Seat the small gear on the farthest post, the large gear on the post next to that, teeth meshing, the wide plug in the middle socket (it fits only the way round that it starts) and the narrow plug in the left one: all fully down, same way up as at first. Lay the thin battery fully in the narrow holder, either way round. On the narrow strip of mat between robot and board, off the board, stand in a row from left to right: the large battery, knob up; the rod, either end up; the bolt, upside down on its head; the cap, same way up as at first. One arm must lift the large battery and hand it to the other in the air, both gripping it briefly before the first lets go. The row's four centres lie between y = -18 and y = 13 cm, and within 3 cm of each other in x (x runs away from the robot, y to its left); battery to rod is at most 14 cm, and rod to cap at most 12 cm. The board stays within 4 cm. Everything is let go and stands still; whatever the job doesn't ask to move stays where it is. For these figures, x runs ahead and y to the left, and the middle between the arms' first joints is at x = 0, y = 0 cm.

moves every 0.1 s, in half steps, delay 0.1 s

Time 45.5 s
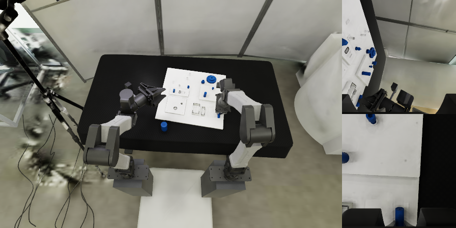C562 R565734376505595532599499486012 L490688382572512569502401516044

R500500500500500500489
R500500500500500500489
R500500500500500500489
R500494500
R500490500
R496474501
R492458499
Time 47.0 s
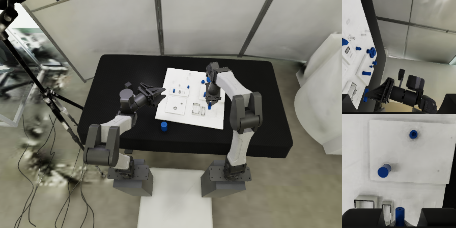C562 R547725382501600508599500486012 L490688382572512569502401516044

R466516473484510502490
R478514484491508501490
R485516493496506501490
R489516495
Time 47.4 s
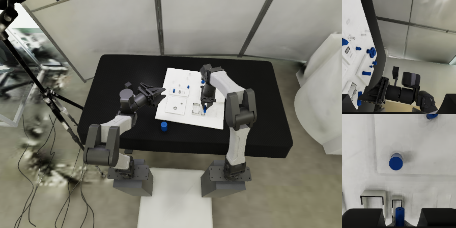C562 R544727379501600502599499483012 L490688382572512569502401516044

R489520495
R489522495
R489524495
R491526494
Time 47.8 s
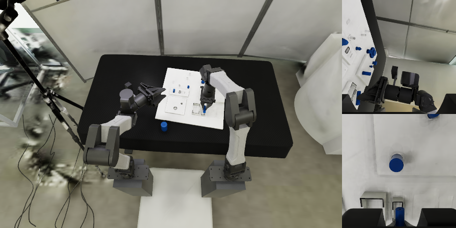C562 R544728380501600502599499483012 L490688382572512569502401516044

R491524494
R491520494
R493516493
R493514493
